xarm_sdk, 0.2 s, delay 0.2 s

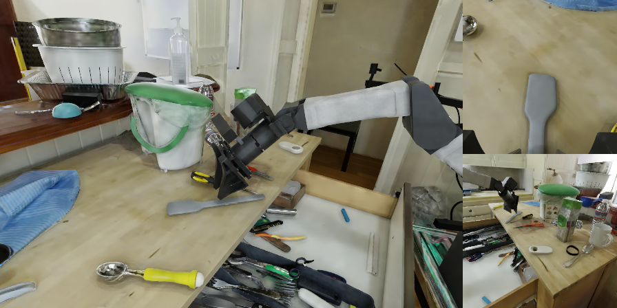R 632 14 40, 66 40 -63, 55 -83 5, 39. Camera 473 536 412, 22 -87 -44, -96 -27 4
arm.set_servo_cartesian([631.8, 13.8, 39.8, 175.7, -50.5, 37.0])
arm.set_gripper_position(454)

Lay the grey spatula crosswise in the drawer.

arm.set_servo_cartesian([626.6, 13.8, 13.1, 179.2, -48.4, 32.9])
arm.set_gripper_position(451)
